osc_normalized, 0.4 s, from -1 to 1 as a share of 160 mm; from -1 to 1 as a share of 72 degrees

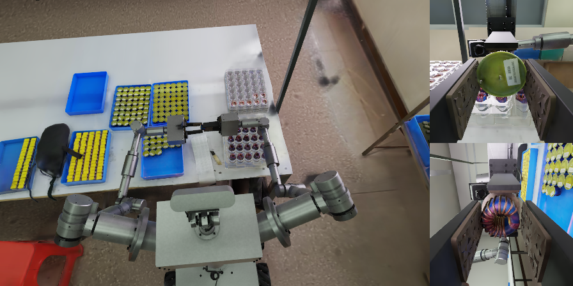R 500 -18 194, 0 100 -1, -1 -1 -100, 30. L 501 12 192, -1 -100 0, -100 1 0, 33. Camera -180 -25 1315, 46 -2 -89, -9 -100 -2

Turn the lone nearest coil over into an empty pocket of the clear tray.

[0.000, 0.000, 0.000, 0.000, 0.000, 0.000, 0.37, 0.000, 0.000, 0.000, 0.000, 0.000, 0.000, 0.28]
